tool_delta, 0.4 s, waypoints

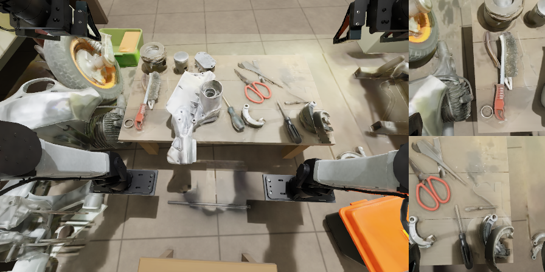R 341 241 353, 3 87 49, 100 -2 -3, 98. L -308 243 382, 1 87 49, 100 1 -5, 98. Camera 551, -2 90 43, 100 2 0

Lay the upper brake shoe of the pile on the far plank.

R463507527503496506487 L510524533499500502500
